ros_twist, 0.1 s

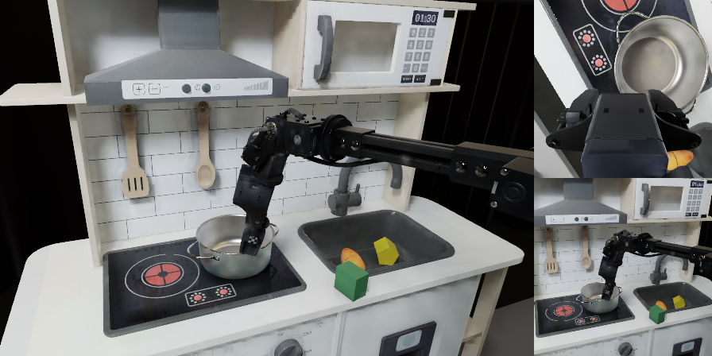R 318 107 91, 25 12 -96, 87 -46 17, 48. Camera -100 287 356, 84 -40 -38, -42 -91 3

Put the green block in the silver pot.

twist: {linear: {x: -0.117, y: -0.213, z: 0.002}, angular: {x: 0.26, y: 0.07, z: -1.42}}
gripper: {position: 0.049}
